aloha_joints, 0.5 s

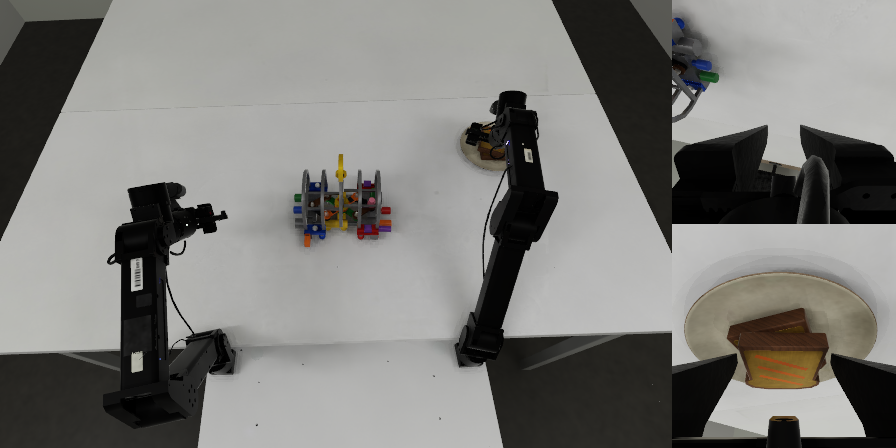R joints -14 133 126 -54 7 9, 548 -443 46, 46 -20 -87, 40 92 0, 84. L joints 12 60 66 -57 15 0, 271 305 174, 64 -15 -75, -1 98 -20, 32. Camera -170 9 908, 49 0 -87, -3 -100 -2
[0.207, 1.055, 1.144, -1.002, 0.257, 0.002, 0.36, -0.247, 2.330, 2.205, -0.940, 0.116, 0.160, 0.96]

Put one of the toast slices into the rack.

[0.207, 1.055, 1.144, -1.002, 0.257, 0.002, 0.37, -0.253, 2.356, 2.214, -0.919, 0.114, 0.157, 0.50]
